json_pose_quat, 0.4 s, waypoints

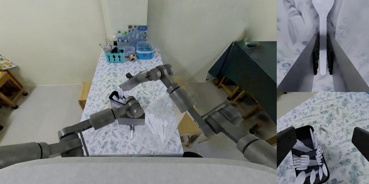R 675 86 248, 51 51 -70, 71 -71 0, 79. L 470 43 12, 0 0 -100, -3 -100 0, 9. Base. Head 0 49. Camera 61 2 868, 66 0 -76, 1 -100 0
{"right": {"position": [0.675, 0.086, 0.248], "rotation": [0.149, -0.851, -0.352, -0.360], "gripper": 0.079}, "left": {"position": [0.470, 0.043, 0.012], "rotation": [0.002, 1.000, -0.017, 0.000], "gripper": 0.009}, "base": [0.000, 0.000, 0.000], "head": [0.000, 0.849]}

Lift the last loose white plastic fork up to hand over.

{"right": {"position": [0.673, 0.085, 0.246], "rotation": [0.153, -0.855, -0.345, -0.355], "gripper": 0.040}, "left": {"position": [0.465, 0.043, 0.019], "rotation": [0.000, 1.000, -0.014, -0.001], "gripper": 0.000}, "head": [0.000, 0.847]}
